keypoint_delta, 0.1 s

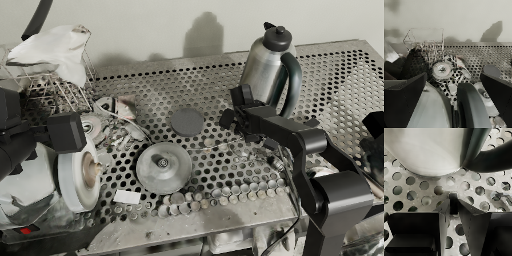R 198 651 438, 27 85 45, 86 0 -51, 11. L -271 352 253, -11 56 82, 99 -1 14, 86. Camera 666, 1 82 57, 100 -1 0

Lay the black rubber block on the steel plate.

R490474494499499500492499506 L500500500
